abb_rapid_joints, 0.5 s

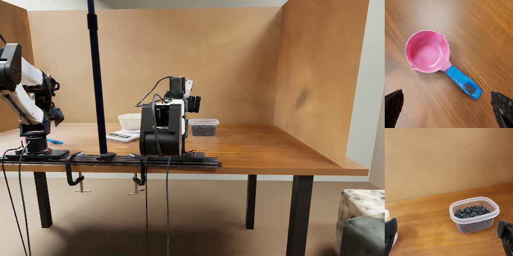R joints 0 1 0 0 4 10, 244 -260 202, 100 -7 0, -7 -98 -16, 96. L joints 17 40 21 -34 -17 -26, 186 356 94, 47 44 -77, 73 -69 5, 96. Camera -767 -351 290, 98 6 -20, 6 -100 0
T_ROB_R: MoveAbsJ [0.1,0.7,0.3,0.3,3.9,10.1], vmax, fine, tool0;
T_ROB_R: g_MoveTo 95.6;
T_ROB_L: MoveAbsJ [16.7,39.6,20.5,-34.4,-16.6,-26.0], vmax, fine, tool0;
T_ROB_L: g_MoveTo 96.2;

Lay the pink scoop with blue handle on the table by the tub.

T_ROB_L: MoveAbsJ [20.7,47.7,24.8,-35.3,-18.8,-28.3], vmax, fine, tool0;
